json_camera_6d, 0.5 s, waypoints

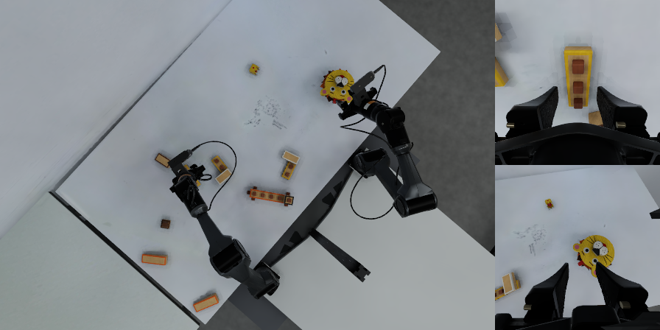R 332 -229 1180, -36 -41 84, 78 -63 2, 47. L -226 36 1310, -14 -17 98, -81 58 -2, 54. Camera 1340, 0 -4 -100
{"right": {"position": [0.332, -0.229, 1.180], "rotation": [-0.516, -0.660, -0.546, 0.778, -0.627, 0.024], "gripper": 0.047}, "left": {"position": [-0.226, 0.036, 1.310], "rotation": [0.567, 0.794, 0.218, -0.811, 0.585, -0.019], "gripper": 0.054}}

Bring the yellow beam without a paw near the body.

{"right": {"position": [0.332, -0.229, 1.180], "rotation": [-0.516, -0.660, -0.546, 0.778, -0.627, 0.024], "gripper": 0.048}, "left": {"position": [-0.228, 0.035, 1.326], "rotation": [0.568, 0.793, 0.220, -0.810, 0.586, -0.020], "gripper": 0.055}}
